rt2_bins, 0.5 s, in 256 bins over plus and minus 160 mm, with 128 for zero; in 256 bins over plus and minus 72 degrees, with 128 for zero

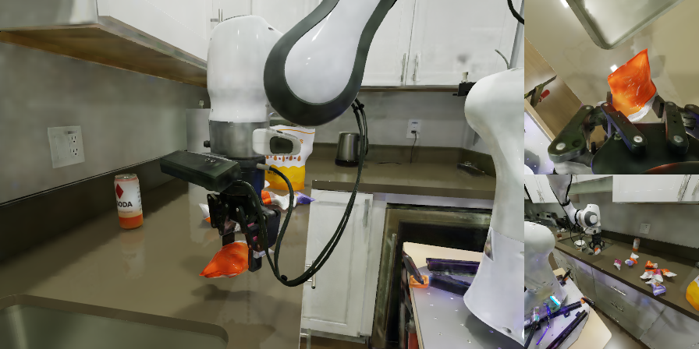R 421 146 74, 0 -1 -100, 92 -38 0, 59. Camera 237 527 307, 36 -91 -22, -93 -37 2

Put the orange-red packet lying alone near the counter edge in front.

0 127 137 96 127 128 127 199
